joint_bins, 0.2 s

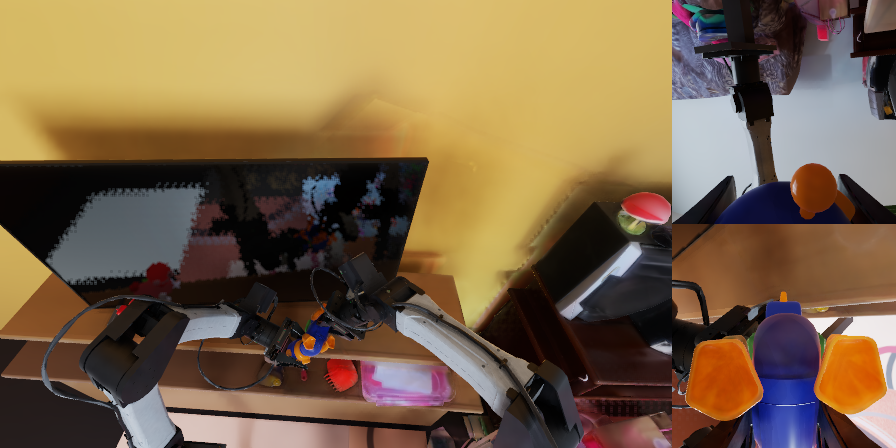R joints 40 92 76 -45 -23 61, 257 -7 182, 9 58 -81, -23 -78 -59, 33. L joints -24 104 46 -10 78 -107, 213 37 103, -32 -93 -20, 94 -34 8, 51. Camera -57 -34 836, 70 3 -71, 6 -100 2

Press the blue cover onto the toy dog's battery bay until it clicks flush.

128 128 127 129 128 128 85 128 126 125 135 127 121 36
